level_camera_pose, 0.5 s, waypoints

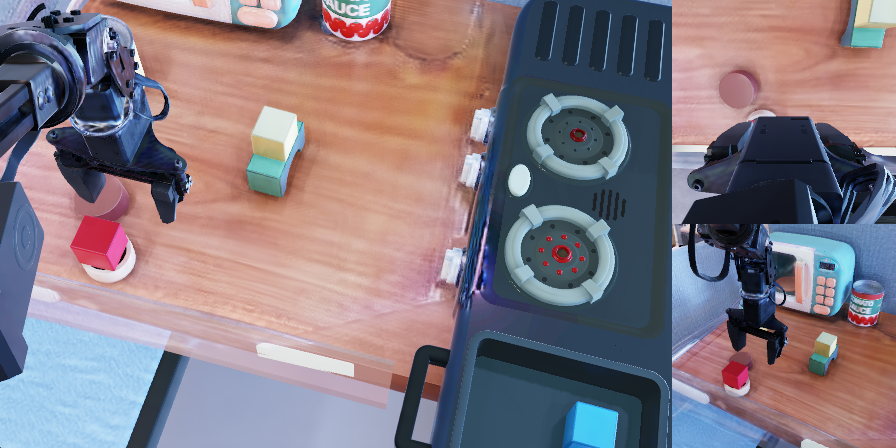R -152 530 324, 0 100 -1, 96 0 -26, 56. Camera 611, 0 87 49, 100 0 0
R462633331500600499596500474056

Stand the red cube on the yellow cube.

R454635327500600499597500476056
